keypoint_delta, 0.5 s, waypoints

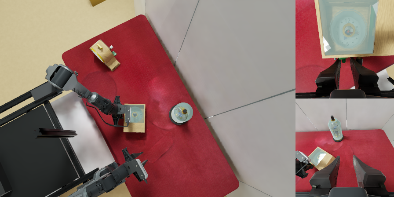R -23 1139 -103, 64 66 39, 50 3 -86, 36. L -156 1340 135, 22 97 -4, -2 -4 -100, 26. Camera 1397, 0 99 16, 100 0 0

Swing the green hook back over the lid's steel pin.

R500500500498500504502500496 L498503504499500506498500497
